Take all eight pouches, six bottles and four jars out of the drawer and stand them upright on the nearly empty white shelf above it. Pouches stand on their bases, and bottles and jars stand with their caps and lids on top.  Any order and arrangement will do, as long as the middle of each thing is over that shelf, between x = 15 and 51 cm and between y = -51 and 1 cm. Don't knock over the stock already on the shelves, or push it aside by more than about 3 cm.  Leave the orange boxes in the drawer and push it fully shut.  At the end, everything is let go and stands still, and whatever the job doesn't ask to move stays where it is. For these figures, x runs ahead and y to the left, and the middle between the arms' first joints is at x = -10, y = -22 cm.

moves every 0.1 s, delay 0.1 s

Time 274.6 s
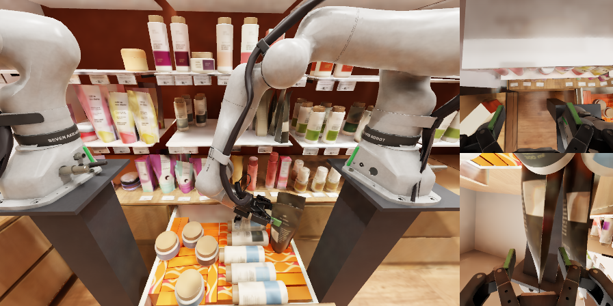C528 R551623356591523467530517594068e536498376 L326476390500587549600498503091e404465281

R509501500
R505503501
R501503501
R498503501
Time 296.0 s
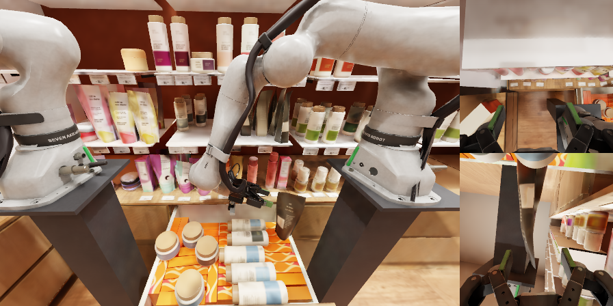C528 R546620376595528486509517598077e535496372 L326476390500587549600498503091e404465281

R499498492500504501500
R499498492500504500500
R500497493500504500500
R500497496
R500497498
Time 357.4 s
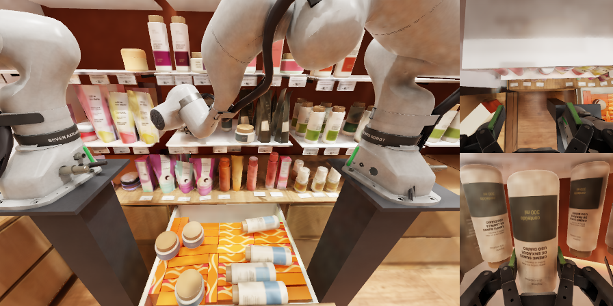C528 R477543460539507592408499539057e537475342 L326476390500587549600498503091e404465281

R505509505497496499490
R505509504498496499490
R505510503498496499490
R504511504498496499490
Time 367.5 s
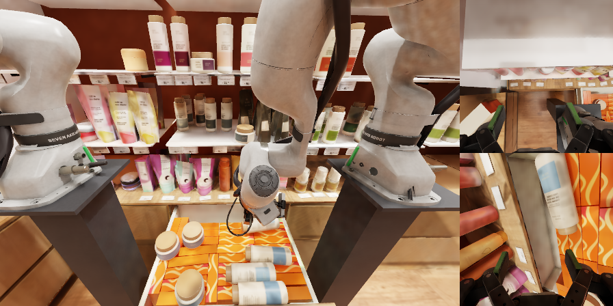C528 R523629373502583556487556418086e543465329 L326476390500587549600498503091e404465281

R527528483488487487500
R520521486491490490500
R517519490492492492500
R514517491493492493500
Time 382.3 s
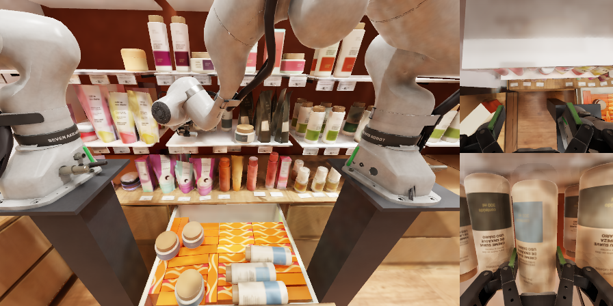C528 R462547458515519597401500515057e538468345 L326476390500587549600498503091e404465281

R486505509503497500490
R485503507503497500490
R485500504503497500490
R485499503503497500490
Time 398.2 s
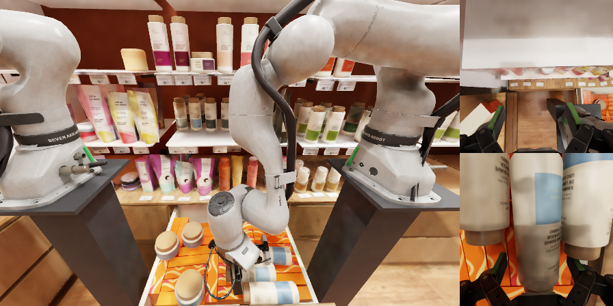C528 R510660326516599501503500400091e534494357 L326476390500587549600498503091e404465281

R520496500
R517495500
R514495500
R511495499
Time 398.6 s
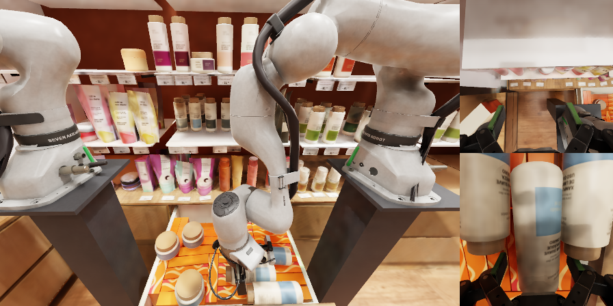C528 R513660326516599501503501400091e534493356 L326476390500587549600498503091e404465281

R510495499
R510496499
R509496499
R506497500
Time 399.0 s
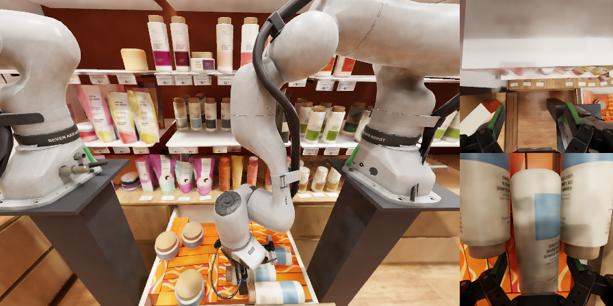C528 R515659326516599501502500400091e534493356 L326476390500587549600498503091e404465281

R503498500
hold
hold
hold
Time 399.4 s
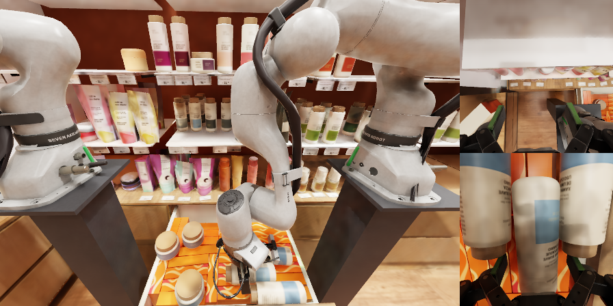C528 R515659326516599501503500400091e534492356 L326476390500587549600498503091e404465281

hold
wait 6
R500501500500500500460
R500501500500500500460
R500501500500500500460
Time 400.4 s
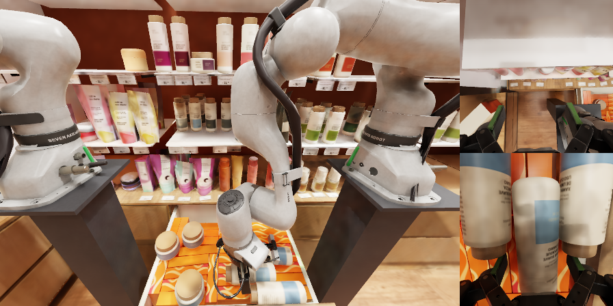C528 R515659326516599501503500400075e534492356 L326476390500587549600498503091e404465281

R500501500500500500460
R500501500500500500460
R499501500500500500460
R499501500500500500460
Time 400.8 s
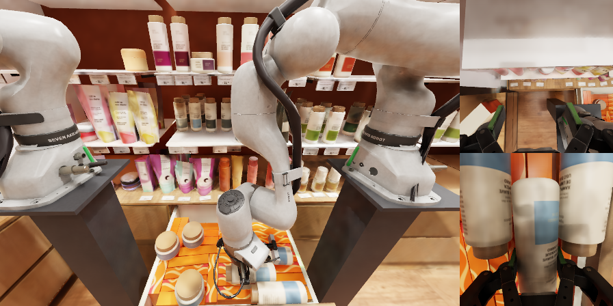C528 R516659326516599501503500400057e534491356 L326476390500587549600498503091e404465281

R499501500500500500460
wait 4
R498487501
R497472501
R487455509501502502490
R476440516502503503490
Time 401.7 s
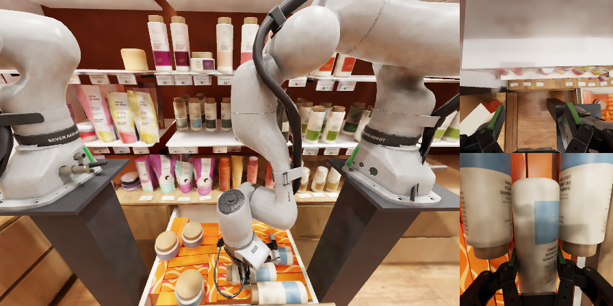C528 R516657326516599501502500400057e534488356 L326476390500587549600498503091e404465281

R470428527506507507490
R469422536511511510490
R481438530510509508490
R488443526511510510490
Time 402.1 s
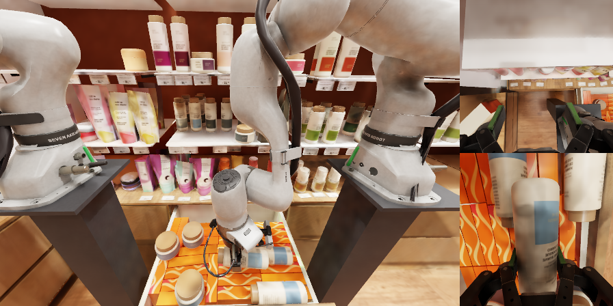C528 R507641335509599507493508401057e535475354 L326476390500587549600498503091e404465281

R491447523512512512490
R492448525514514515490
R490446527516515516490
R489444526516515517490
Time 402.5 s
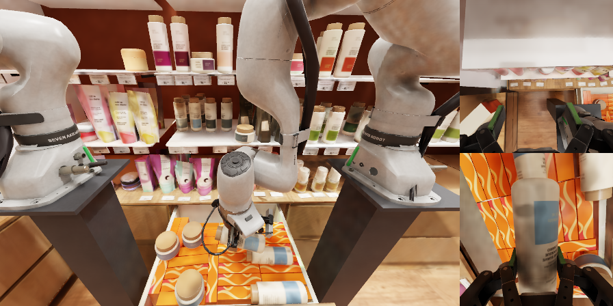C528 R506629344500598521478520405057e541462341 L326476390500587549600498503091e404465281

R488443525516515517490
R488443525515515517490
R488445526515516517490
R488445528515516517490
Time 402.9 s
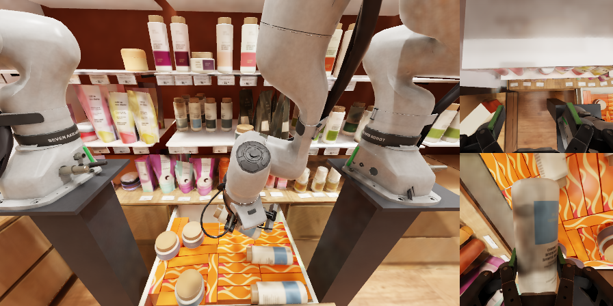C528 R503616352489592539459531414057e550455323 L326476390500587549600498503091e404465281

R488445529515516517490
R487445529516516517490
R487445528516516516490
R487445526516517516490
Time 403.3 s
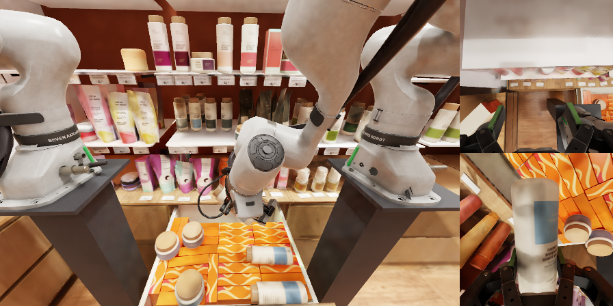C528 R501603362482581556440536428057e560451312 L326476390500587549600498503091e404465281

R487445525516517516490
R486445525515518516490
R486445525515518516490
R486445524515518516490
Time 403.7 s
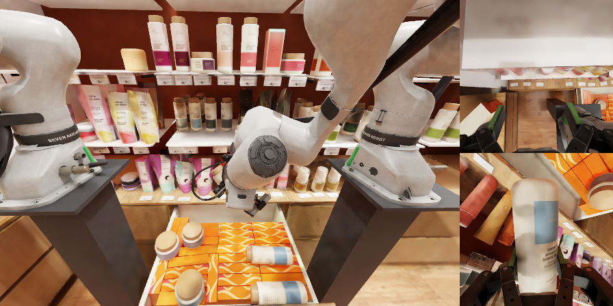C528 R498589371481567572424536446057e566448307 L326476390500587549600498503091e404465281

R485445523515518516490e511485502
R483445522515517516490e506487505
R480446520515517516490
R477445520514517516490
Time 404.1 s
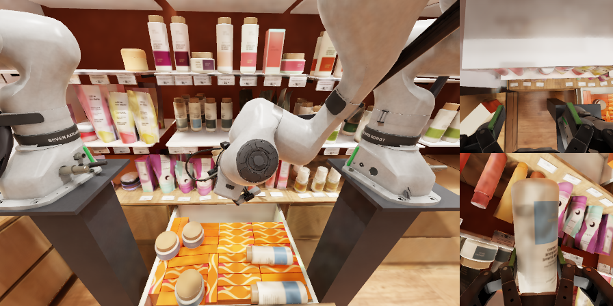C528 R496576380485550585411530467057e569447306 L326476390500587549600498503091e404465281

R476445520515517517490
R477446520515518517490e493500506
R477447519516518516490e490504506
R476449521515518516490
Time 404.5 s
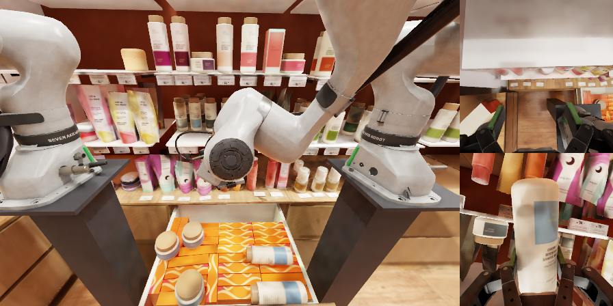C528 R491560388493533594403518487057e568446307 L326476390500587549600498503091e404465281

R475452523515518516490
R478460529513516514490
R480467535512513511490
R484478530509509508490e482519504
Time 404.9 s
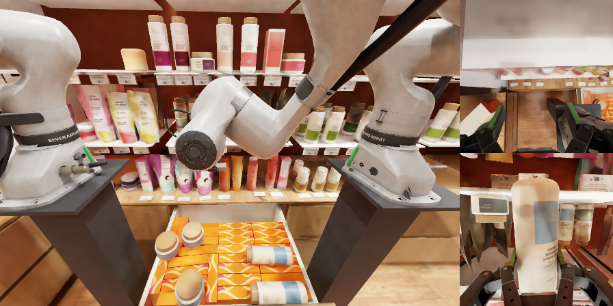C528 R487547396504521598400504503057e565447309 L326476390500587549600498503091e404465281

R489488533506506504490e483515506
R492494536504504502490
R492495542503502501490
R490495533
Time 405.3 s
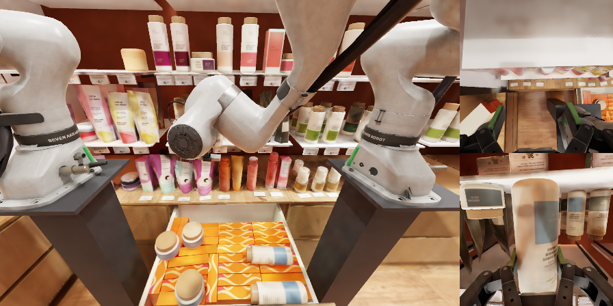C528 R488545407510517598401500511057e561449312 L326476390500587549600498503091e404465281

R490495536
R491496538502498500490
R493496543502497500490
R493496535502498500490
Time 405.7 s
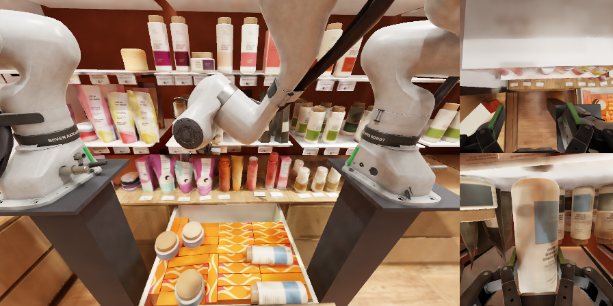C528 R488545419511517598401500511057e558450315 L326476390500587549600498503091e404465281

R493496537
R492495539
R491495544502497499490
R492495535502497499490
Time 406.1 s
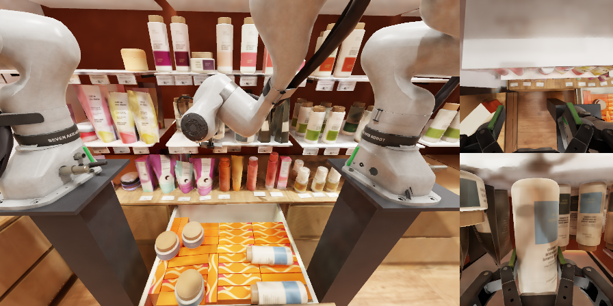C528 R489545430511517598401500511057e554452318 L326476390500587549600498503091e404465281

R492496535
R492496532e489508511
R490495530502498500490e489508511
R490495529
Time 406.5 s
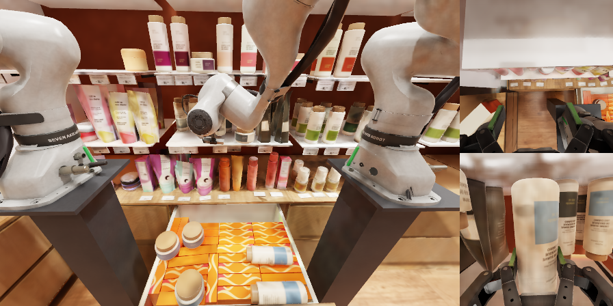C528 R491546440511517598401500511057e552453322 L326476390500587549600498503091e404465281

R489495525
R486494517502497500490
R485497512502497500490
R484499509502497500490
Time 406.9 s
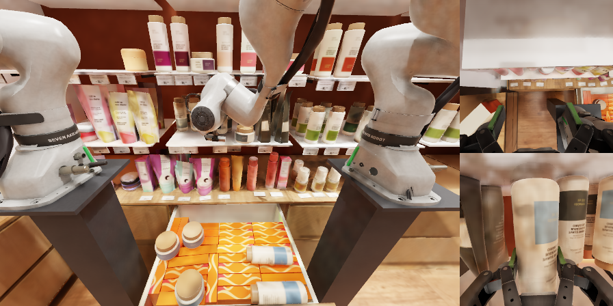C528 R492546445512518598401500512057e550453325 L326476390500587549600498503091e404465281

R484501509503497500490
R484502510503497500490
R483503511503497500490
R483503511503497499490
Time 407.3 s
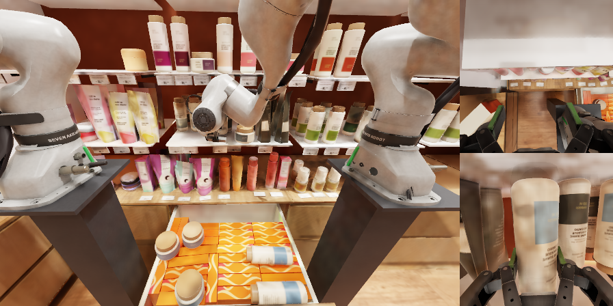C528 R493548447511518598401500512057e549454325 L326476390500587549600498503091e404465281

R483502510503497499490
R483500507502497500490
R483499505502497500490
R483497504502497500490
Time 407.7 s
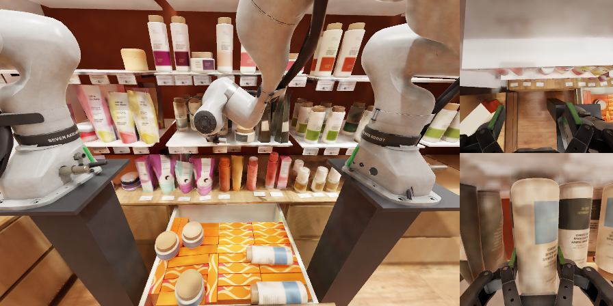C528 R493549448511517598401500511057e548456325 L326476390500587549600498503091e404465281

R483496503502497500490
R483496503502497500490
R485497503
R490498504
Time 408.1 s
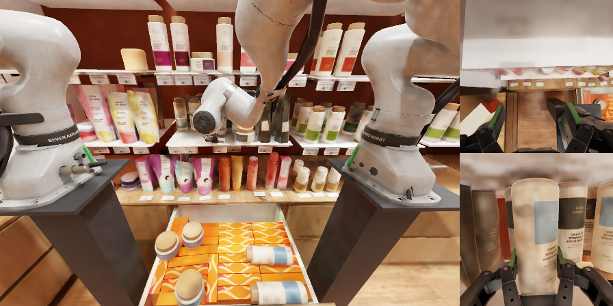C528 R490548448509516598400499509057e547457326 L326476390500587549600498503091e404465281

R495499503
R499499502
hold
R501498500
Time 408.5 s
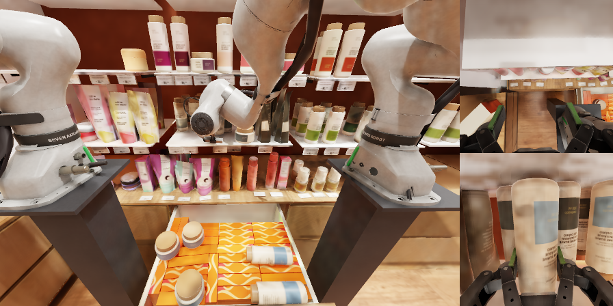C528 R488549449508515598400500509057e547459326 L326476390500587549600498503091e404465281

R501498499
R501498499
R501499499
R501499498
R501503497
R501508495
R501508496
R501507496
R502506497500501500522
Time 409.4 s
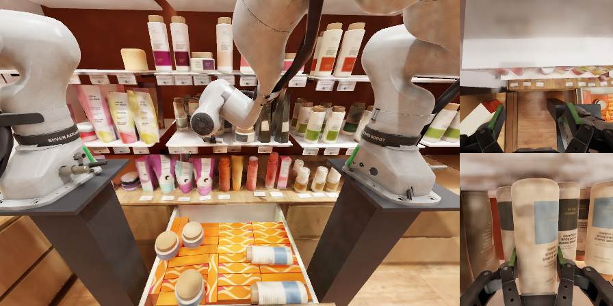C528 R488549449508516598400500508057e547459326 L326476390500587549600498503091e404465281

R502505497500501500522
R502505497500501500522
R502505497500501500516
R502505497
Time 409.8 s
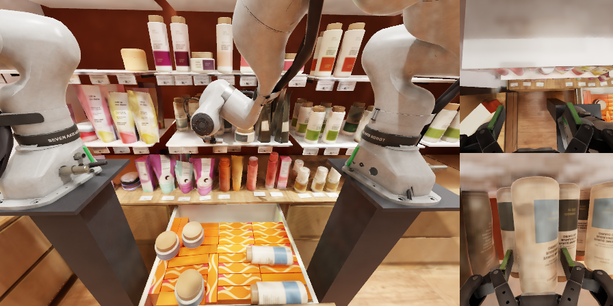C528 R488549449508516598400500508079e547459326 L326476390500587549600498503091e404465281

R502505498
R502505498
R502504499
R502503499
